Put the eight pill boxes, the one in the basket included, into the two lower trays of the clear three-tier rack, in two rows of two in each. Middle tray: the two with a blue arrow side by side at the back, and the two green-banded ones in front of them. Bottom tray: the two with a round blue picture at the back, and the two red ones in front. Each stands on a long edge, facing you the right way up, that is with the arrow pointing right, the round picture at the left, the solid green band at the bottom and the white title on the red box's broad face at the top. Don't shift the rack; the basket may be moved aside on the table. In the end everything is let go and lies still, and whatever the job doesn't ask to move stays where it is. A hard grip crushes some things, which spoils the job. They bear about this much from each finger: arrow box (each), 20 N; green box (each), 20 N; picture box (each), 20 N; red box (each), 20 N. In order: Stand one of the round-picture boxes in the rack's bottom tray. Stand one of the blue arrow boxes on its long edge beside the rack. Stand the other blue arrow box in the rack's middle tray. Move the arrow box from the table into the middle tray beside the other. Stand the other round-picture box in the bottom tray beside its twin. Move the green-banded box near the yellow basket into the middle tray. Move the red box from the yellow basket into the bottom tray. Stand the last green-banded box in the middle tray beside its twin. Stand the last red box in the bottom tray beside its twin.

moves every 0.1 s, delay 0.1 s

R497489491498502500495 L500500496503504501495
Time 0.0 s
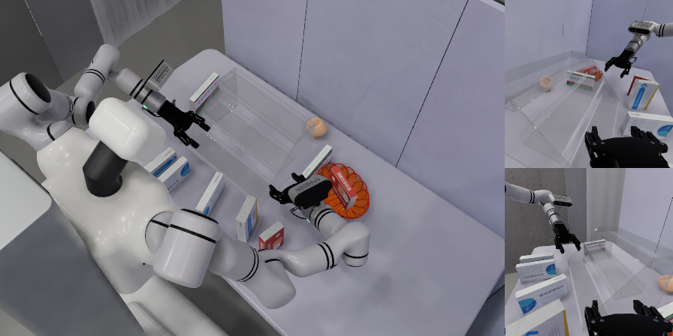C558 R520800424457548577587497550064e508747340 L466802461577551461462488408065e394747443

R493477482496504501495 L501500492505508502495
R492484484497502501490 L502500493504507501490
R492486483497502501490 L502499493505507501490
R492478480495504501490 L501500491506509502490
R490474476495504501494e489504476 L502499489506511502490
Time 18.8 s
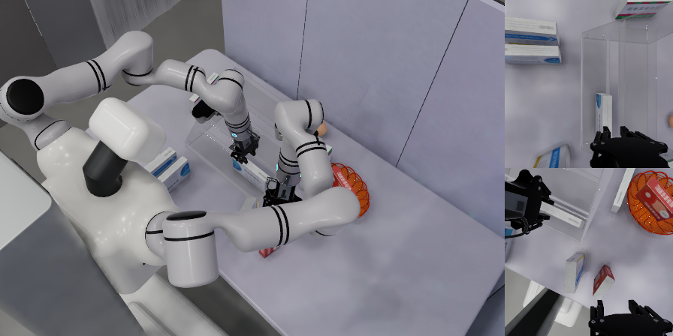C558 R517784390490598483595504470048e534709354 L498799442512599511569483571027e437711448

R490504508498502500500 L476501503499514503509
R481507516495503500500 L472500504499516502500
R473509522494502500500 L472501503499516502500
R472510523493502499500 L475501504499514502500
R474509520494502500500 L480501503500511502500
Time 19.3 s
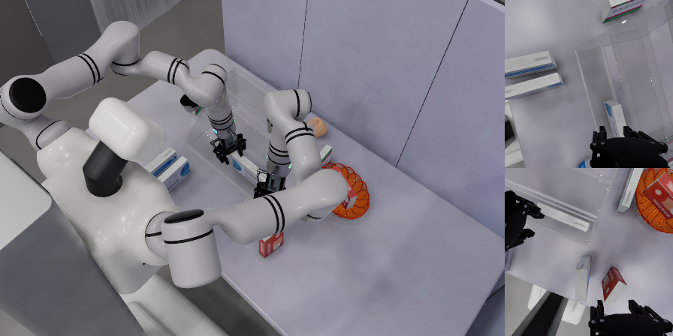C558 R510787396490597477594502465048e529710364 L487799442511599506586487549037e429711456

R473509521494502500500 L480501503500511502500
R473510522494503499500 L478501501499514502500
R475508520495501500500 L480501502499511502500
R487504510 L478500502499512502500
R496501503 L474500502499516503500
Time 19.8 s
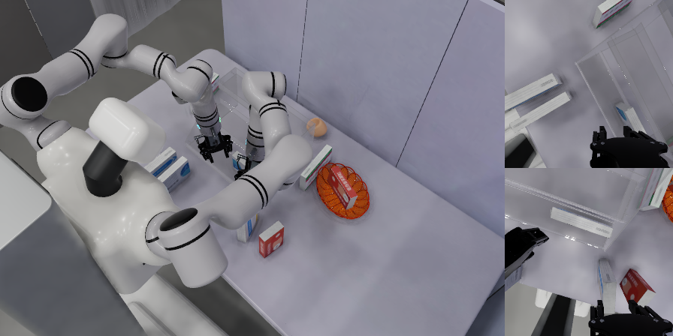C558 R498791405488594468592498461048e516711380 L477799442509600503595490529037e421711461

L470501503499517503500
L470501503499517503500
L470501502499518503500
L470501502499518503500
L470501502499518503500
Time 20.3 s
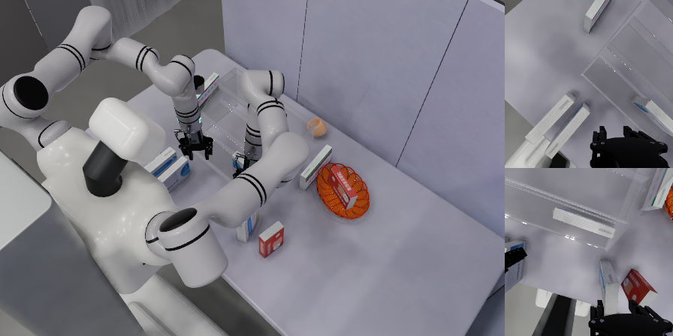C558 R498791406488594468592498461048e514710381 L463799443504600499600495496037e412710466

L470501502499517503500e479502506
L471500501499517503500e479502505
L470501502499517503500
L471501502499518502500
L470501502499518503500
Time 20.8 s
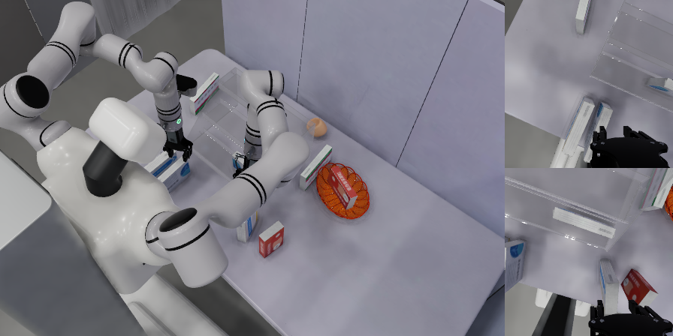C558 R498791406488594468592498461048e514710381 L449800443499600497593500463037e403709469

L482500501499510502500
L484500501500508501500
L483500500500511501500
L482501501499510502500
L489501501499506501500
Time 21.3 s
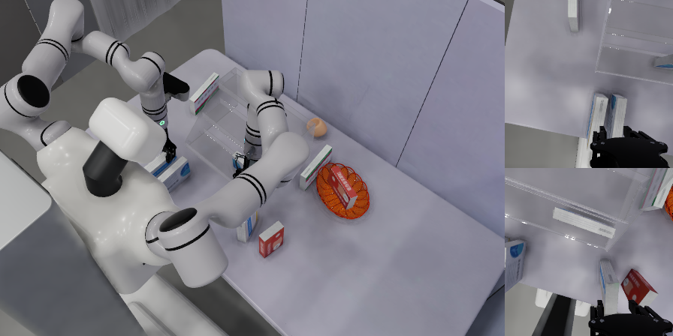C558 R498791406488594468592498461048e514710381 L439800444495600496582502443037e397707470

L490501500500505501500
L491500500500506501500
L491500501500505501500
L492500501500504501500
L492500500500504501500
